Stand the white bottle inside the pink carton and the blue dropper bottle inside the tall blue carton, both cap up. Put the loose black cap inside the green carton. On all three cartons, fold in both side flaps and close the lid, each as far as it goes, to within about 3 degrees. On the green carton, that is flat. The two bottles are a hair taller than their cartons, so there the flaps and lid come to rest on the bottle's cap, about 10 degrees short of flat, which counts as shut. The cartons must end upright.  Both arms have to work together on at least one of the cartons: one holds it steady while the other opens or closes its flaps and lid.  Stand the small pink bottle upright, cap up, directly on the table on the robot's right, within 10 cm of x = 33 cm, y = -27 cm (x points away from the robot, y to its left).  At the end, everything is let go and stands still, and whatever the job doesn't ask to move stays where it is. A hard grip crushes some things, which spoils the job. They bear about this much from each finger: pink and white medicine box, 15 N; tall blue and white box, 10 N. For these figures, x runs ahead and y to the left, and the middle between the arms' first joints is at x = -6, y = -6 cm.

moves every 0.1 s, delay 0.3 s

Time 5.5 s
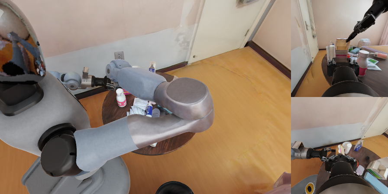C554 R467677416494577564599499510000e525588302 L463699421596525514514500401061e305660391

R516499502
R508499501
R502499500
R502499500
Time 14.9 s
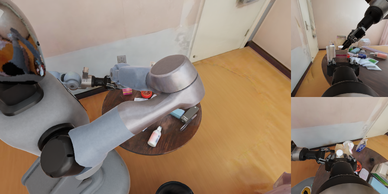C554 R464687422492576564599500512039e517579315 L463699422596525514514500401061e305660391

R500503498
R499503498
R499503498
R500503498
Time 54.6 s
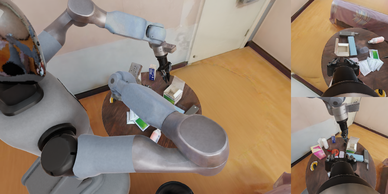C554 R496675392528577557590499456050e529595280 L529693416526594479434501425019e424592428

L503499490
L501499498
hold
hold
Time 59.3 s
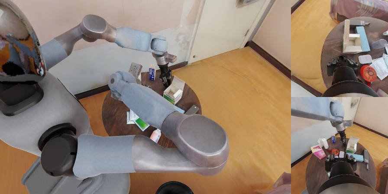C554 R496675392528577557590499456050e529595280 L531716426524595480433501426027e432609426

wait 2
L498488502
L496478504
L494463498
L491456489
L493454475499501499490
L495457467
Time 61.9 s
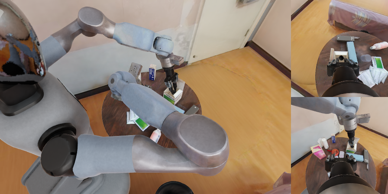C554 R496675392528577557590499456050e529595280 L538703404526594477433500426027e433602423

L501505499500500500507
L501500502
L501499501
hold
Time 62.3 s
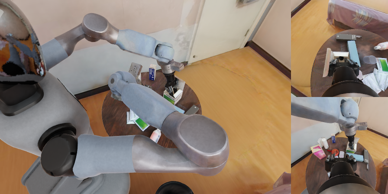C554 R496675392528577557590499456050e529595280 L539712403526594476433500426034e436606422

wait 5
L497490502
L494481504
L492472508500499500494
L491468507500499500494
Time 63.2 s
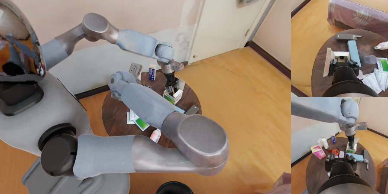C554 R496675392528577557590499456050e529595280 L539710403526594477433500426033e435604422

L494472504498500497488
L497478502496500495491
L500486498493500493485
L505488493492500492488
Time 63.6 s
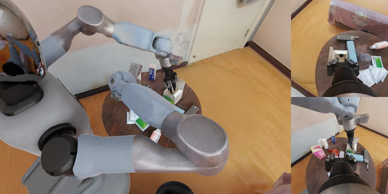C554 R496675392528577557590499456050e529595280 L536699406528593476433501426026e431599425

L511496488495500495489e500502500
L515504483498500499495e514503490
L512509488500500500494
L506512496
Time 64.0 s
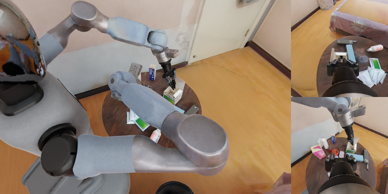C554 R496675392528577557590499456050e529595280 L538695404536588469434500425007e426598428

L500513502
L498513501
L498508502
L498504502
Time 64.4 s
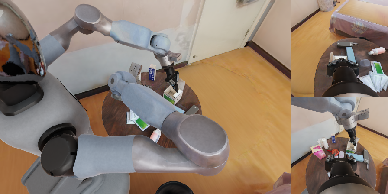C554 R496675392528577557590499456050e529595280 L541698400536588468434501425000e429600426

L496495505
L493487507
L487486514
L481490518
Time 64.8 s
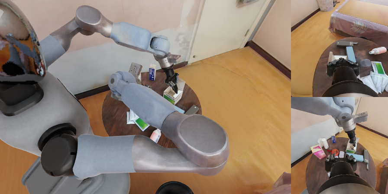C554 R496675392528577557590499456050e529595280 L540699401536588468434500425000e428600427

L477498521
L476501521
L484507512
L493511505
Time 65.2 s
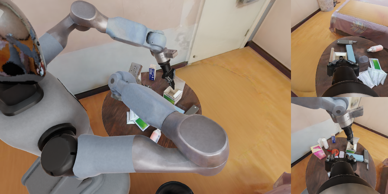C554 R496675392528577557590499456050e529595280 L535695406536588469434501425000e424597430

L498513498
L500513498
L501508499e505500497
L500504500e504498497
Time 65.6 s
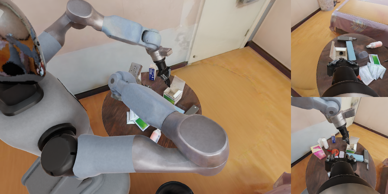C554 R496675392528577557590499456050e529595280 L530698410536588469434501425000e420597433

L498502502
L499502502
L499502502
L499502501
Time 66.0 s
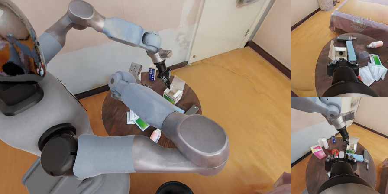C554 R496675392528577557590499456050e529595280 L531700410536588468434500425000e420598433

L499502502
L499502502
L498502502
L498502501
L499502501
L499502502
L498502502
L496493506497500497500
L494483511494500493500
L499473524490499490500
L506467529488500487500
L515474535490499489500
L519482535492499492500
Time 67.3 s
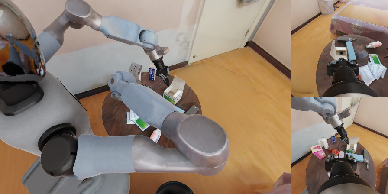C554 R496675392528577557590499456050e529595280 L530694413543581461433500426000e416599436

L524492519496499495500
L524499507
L519501490
L515500484
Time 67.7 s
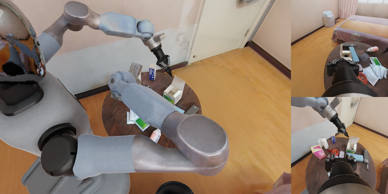C554 R496675392528577557590499456050e529595280 L537685425553571453433501425000e414603437

L499500480
L485499476
L476503474e473497514
L476507472e474501513
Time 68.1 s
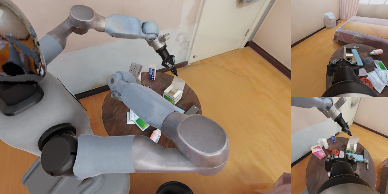C554 R496675392528577557590499456050e529595280 L542686421554570453434501425000e418605436

L478517471
L479525475
L484527483
L488527489
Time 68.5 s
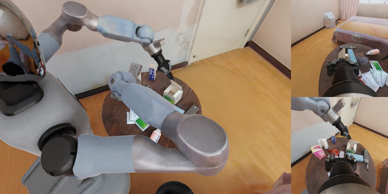C554 R496675392528577557590499456050e529595280 L534688410554570454434501425000e409604440

L494521495
L496517498
L498509500
L499505500
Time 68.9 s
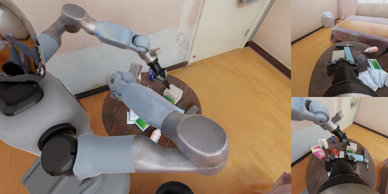C554 R496675392528577557590499456050e529595280 L530698405553570453433501425000e407607441

L499503500
L499503500
L499503500
L499503500
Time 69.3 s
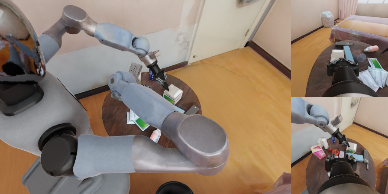C554 R496675392528577557590499456050e529595279 L529699405554570453433501425000e407608441

L499503500
L499502500
L499502500
L499502500
L499502500
L499502500
L499502500
R503504490499500502500 L496490503500500500514
R506507481498500504500 L493477505500500500505
R512514463496501508506 L490465510500500500516
R514518451495500510506 L491459512500500499511
R518521444495501511509 L490462512500500499529
R517521444495501511505 L490467510500500499522
R518522443494501512508 L490470510500500499533
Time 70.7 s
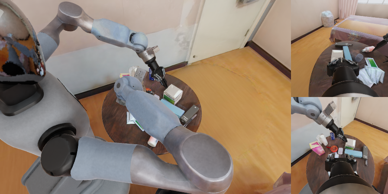C554 R499680379520582553590506457054e526599262 L525690408553571453434500425015e402603443

R518522444494501512505 L490470510500500499523
R520521446495502511508 L491472510500500499529
R520520447495502511505 L492474508500500499519
R518516453496501509505e472434486 L496483505500500499512
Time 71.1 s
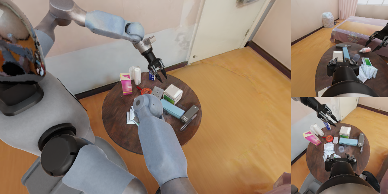C554 R504688359507588547589516457062e518605237 L521681412553571453434500425046e396598444

R521515451495502508500e473437489 L499491502
R521510459497503506500e476453489 L500496499
R519505470498504503500e481471491 L500496500
R513501486499503501500e490488495 L500495500
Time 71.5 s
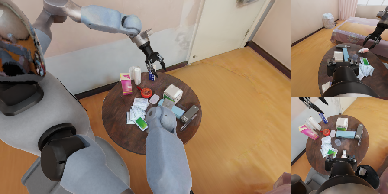C554 R507695345495591542588524458069e509598228 L519674415553571453434500425070e392595444

R505499498 L501495500
R503499500 L501495500
L501495500
L501495500
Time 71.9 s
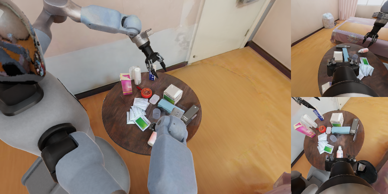C554 R511696338494591540586526455069e505589226 L519675414553571453434500425071e392595444

L501495500
L500496500
L500498501
hold
hold
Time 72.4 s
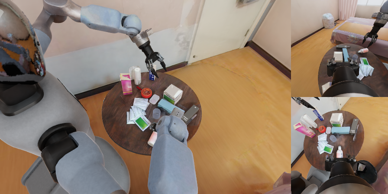C554 R511696338494591540586526455069e505589227 L519674415553570453434501425071e392595444

hold
R499507502496499502500
R497514503492498504500
R496524505489497506495e527459565
R495529506487496507495e528456583
R498529504490497504493
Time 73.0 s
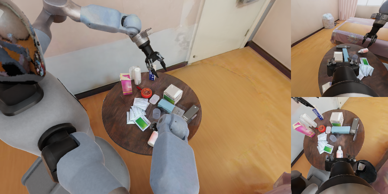C554 R511698339491593535586525455069e509585235 L519673415553570453434501425071e392595444

R498526505496499502500
R495523504e508493534
R496520504e505490535
R498512499499501500472
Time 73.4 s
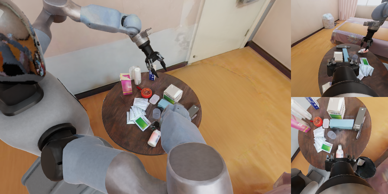C554 R509708341484596523586525455062e516574257 L519673415553570453434501425071e392595444

R498506498499501500472
R499502499500500500480
R498502499500500501489
R498502499500500501489
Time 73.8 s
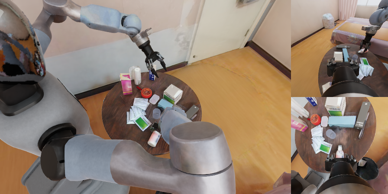C554 R509713343484596524586525455050e518573265 L519673415553570453434501425071e392595444

R499502499500501501489
R498502498
R498502498
R498502498
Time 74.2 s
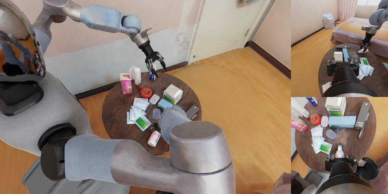C554 R509713343484596524586526455045e518572264 L519673415553570453434501425071e392595444

R498502498
R499502498
R499501499
R498501499
R498501498
R499502498
R499502498
R499501498
R499501499
R499501499
R499490499503499498490
R499479499506498497490
R499472502512494494490e480487467
R499471502516491491490e476489460
R497476500518490490490
R496480502520490490490
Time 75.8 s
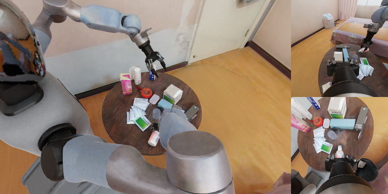C554 R509708343487595529588525459045e515572257 L519673415553570453434501425071e392595444

R497485503523492492490
R498487504525493495490
R500491502525495497490
R504492502525496497490
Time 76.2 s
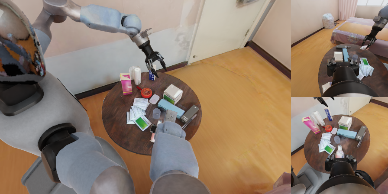C554 R510698344495582556597518482045e506574238 L519673415553570453434501425071e392595444

R506495500525496497490
R506496500525495497490
R506499499525496497490
R506501499525496497490
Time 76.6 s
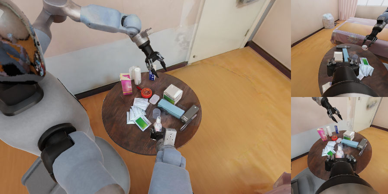C554 R509694346492556582598518498045e502583227 L519673415553570453434501425071e392595444

R505504498525496498490
R507505499525496497490
R506508498524496497490
R507508498524496497490
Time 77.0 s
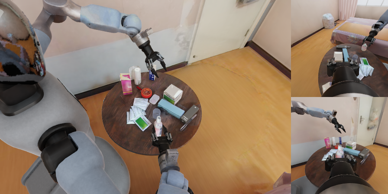C554 R510692347486522596599512512045e502605221 L519673415553570453434501425071e392595444

R508506499518498497490
R511506497512501498490e466561496
R506502499506501498490e481531500
R505501499
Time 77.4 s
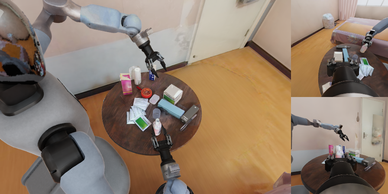C554 R510694347479491597598504521045e496635216 L519673415553570453434501425071e392595444

R503499499
hold
hold
hold
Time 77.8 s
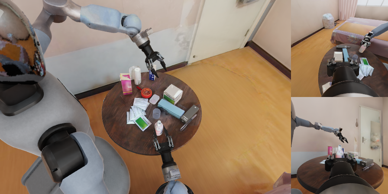C554 R511695346480486597598501521045e490646216 L519673415553570453434501425071e392595444

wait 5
R500506500
R501511500
R500513501e482526502
R500512501e478528502
R502508500
R502507499
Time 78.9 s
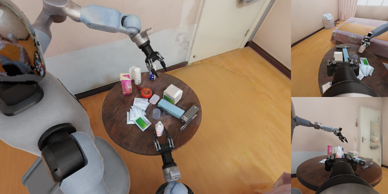C554 R511698346479487597598501521045e488650216 L519673415553570453434501425071e392595444

R500504500500500500521e489512502
R499501501500500500521e490511501
R500500501501500500517
R498500501500499500505
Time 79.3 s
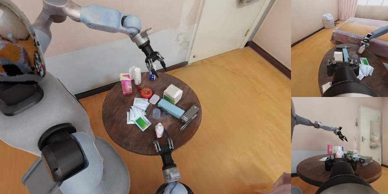C554 R512701346480487597598501521048e483656217 L519673415553570453434501425071e392595444

hold
hold
hold
hold
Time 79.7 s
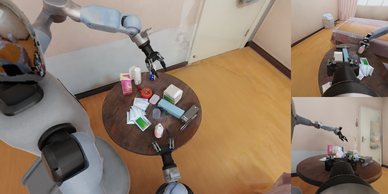C554 R512700346480486597598501521065e481657217 L519673415553570453434501425071e392595444

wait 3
R502499492
R504497484
R506493475e484496490
R507489471e478497488
R508480470
R507474472
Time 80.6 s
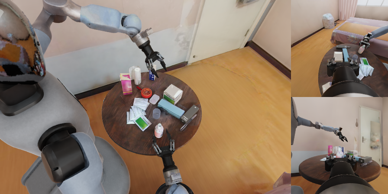C554 R512699342479486597598501522065e480655215 L519673415553570453434501425071e392595444

R504477479e482492489
R502483485e475506493
R502490491
R501497497
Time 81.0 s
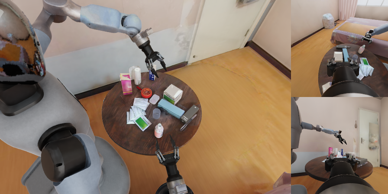C554 R515690330478487597598501522065e475650210 L519673415553570453434501425071e392595444

hold
hold
hold
hold
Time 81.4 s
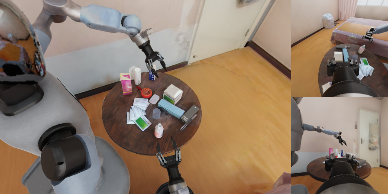C554 R516688328479487597598501521065e470651208 L519673415553570453434501425071e392595444

hold
hold
hold
hold
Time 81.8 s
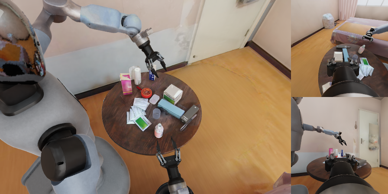C554 R516688328479486597598501521065e470651208 L519673415553570453434501425071e392595444

hold
hold
hold
hold
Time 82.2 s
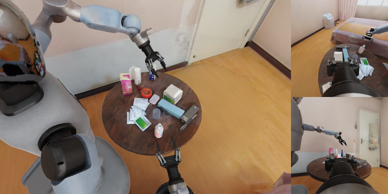C554 R516688328479486597598501521065e470651208 L519673415553570453434501425071e392595444

hold
hold
hold
hold
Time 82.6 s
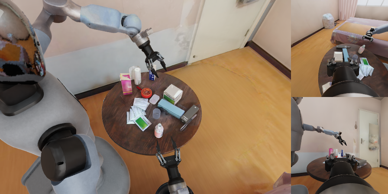C554 R516688328479486597598501521065e470651208 L519673415553570453434501425071e392595444

done
